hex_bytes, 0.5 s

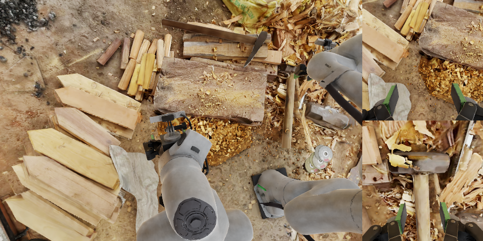R 641 915 291, 1 100 -2, 99 -1 -16, 58. L 20 654 21, -10 90 43, 97 -1 24, 88. Camera 1031, 9 99 9, 100 -9 0

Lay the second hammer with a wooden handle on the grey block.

7FF80080380580A80A574800800800800800800000
